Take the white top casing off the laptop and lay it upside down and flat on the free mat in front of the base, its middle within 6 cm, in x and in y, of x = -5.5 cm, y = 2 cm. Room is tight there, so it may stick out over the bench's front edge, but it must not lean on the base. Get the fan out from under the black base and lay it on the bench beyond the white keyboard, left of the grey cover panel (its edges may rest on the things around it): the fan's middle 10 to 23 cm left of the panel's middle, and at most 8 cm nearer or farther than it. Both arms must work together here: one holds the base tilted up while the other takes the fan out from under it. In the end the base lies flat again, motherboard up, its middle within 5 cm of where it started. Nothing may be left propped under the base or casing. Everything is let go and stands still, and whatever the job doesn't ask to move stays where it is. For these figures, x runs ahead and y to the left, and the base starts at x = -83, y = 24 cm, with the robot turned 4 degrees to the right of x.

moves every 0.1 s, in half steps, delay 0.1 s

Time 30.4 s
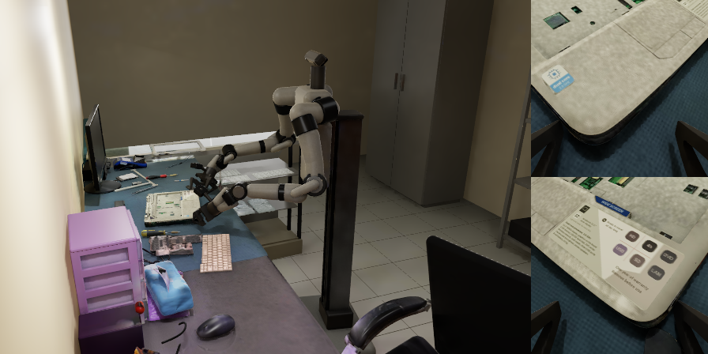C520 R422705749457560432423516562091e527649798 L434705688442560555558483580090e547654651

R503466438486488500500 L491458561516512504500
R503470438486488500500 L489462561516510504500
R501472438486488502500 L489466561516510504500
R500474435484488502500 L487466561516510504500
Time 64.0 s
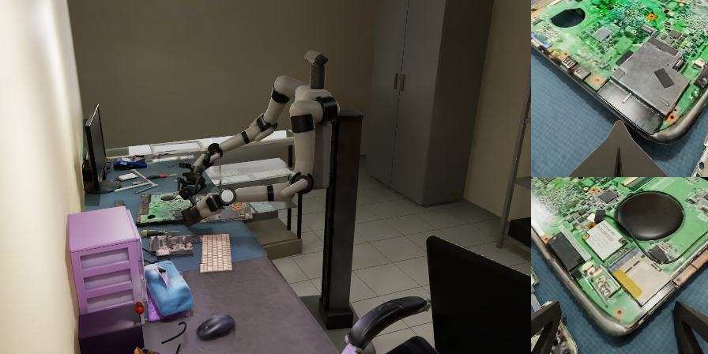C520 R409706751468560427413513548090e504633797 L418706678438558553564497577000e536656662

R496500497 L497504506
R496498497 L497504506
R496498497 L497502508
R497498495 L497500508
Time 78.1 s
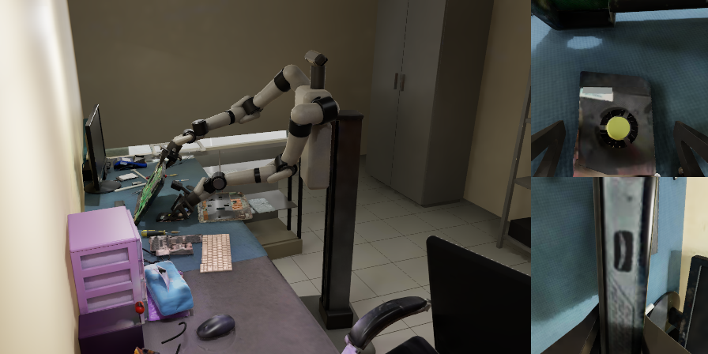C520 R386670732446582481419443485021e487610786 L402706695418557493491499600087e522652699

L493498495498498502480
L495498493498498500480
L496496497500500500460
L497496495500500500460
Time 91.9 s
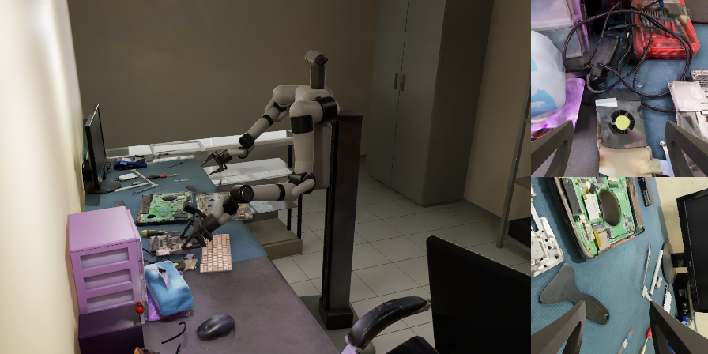C520 R429682765418549472445418517051e524613823 L431686595419556483479500598073e537656660

L501494506
L501498506
L499496506
L499496506
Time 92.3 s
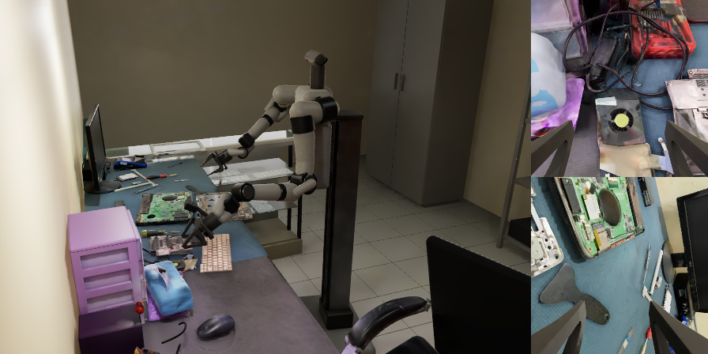C520 R429682765418549472445418517051e524613823 L432686595419557483480500598073e538656660

L497494506
L497494506
L499496504
L499496504
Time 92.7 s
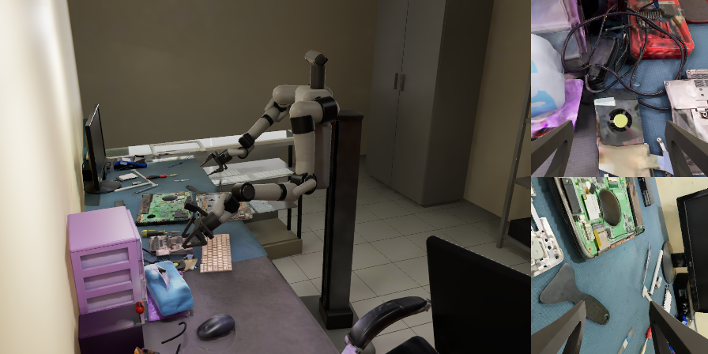C520 R429682765418549472445418517051e524613823 L432685596419556484481500598073e538657660

hold
hold
hold
hold
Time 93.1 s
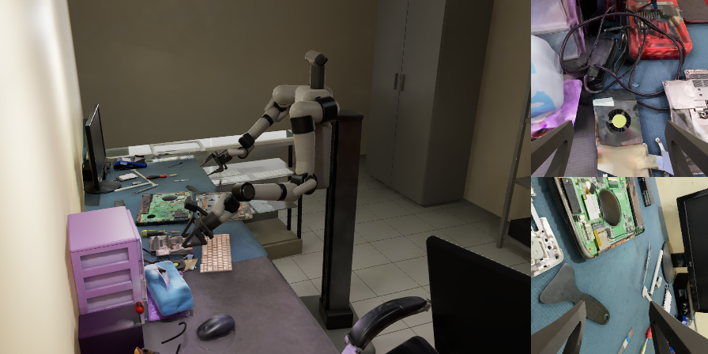C520 R429682765418549472445418517051e524613823 L432685596419556484481500598073e538657660

hold
hold
hold
hold
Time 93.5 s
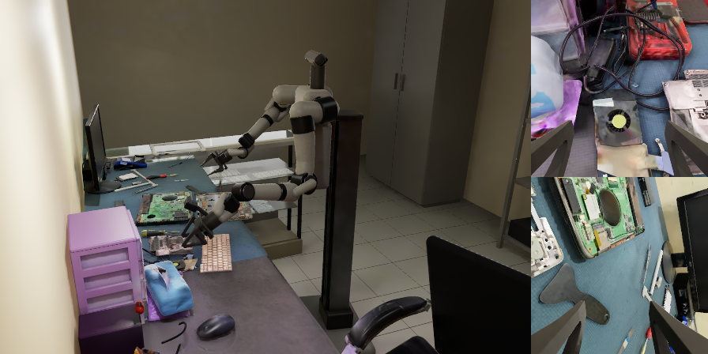C520 R429682765418549472445418517051e524613823 L432685596419556484481500598073e538657660

hold
hold
hold
hold
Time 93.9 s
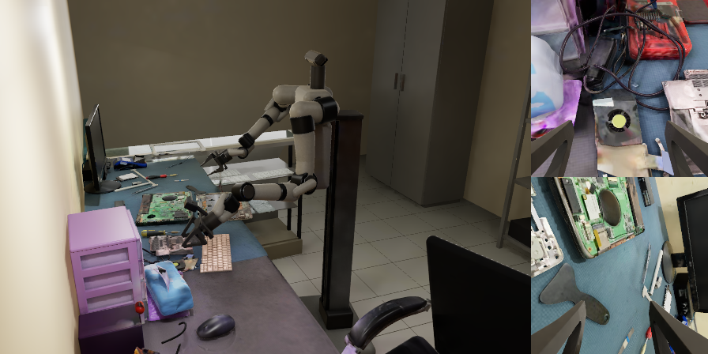C520 R429682765418549472445418517051e524613823 L432685596419556484481500598073e538657660

done
